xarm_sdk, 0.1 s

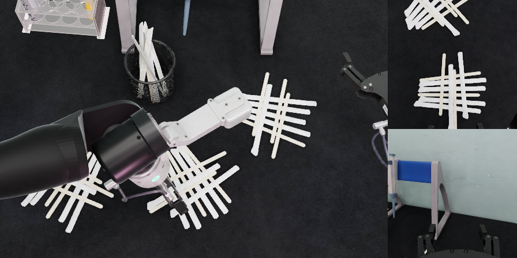R 566 -280 205, 95 30 -9, 30 -95 0, 71. L 382 27 73, 8 -16 -98, -84 -54 1, 71. Camera 164 -1 855, 38 -1 -93, 2 -100 2
right.set_servo_cartesian([565.7, -279.7, 205.5, -177.2, -84.9, 14.8])
right.set_gripper_position(845)
left.set_servo_cartesian([382.4, 27.0, 73.4, 179.2, -10.2, -57.2])
left.set_gripper_position(844)

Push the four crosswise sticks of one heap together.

right.set_servo_cartesian([566.0, -286.8, 205.4, -177.6, -84.8, 14.2])
right.set_gripper_position(850)
left.set_servo_cartesian([384.0, 25.8, 68.9, 180.1, -8.3, -57.9])
left.set_gripper_position(850)
